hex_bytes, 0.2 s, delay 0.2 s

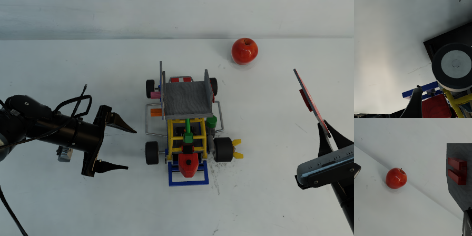R 248 418 239, -6 14 99, 79 -60 14, 4. L -112 570 279, 72 69 8, 20 -31 93, 72. Camera 684, 0 85 53, 100 0 0

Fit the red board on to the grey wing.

87C6CD80A84B7C5916FFF7F88088247DF7D87A2469
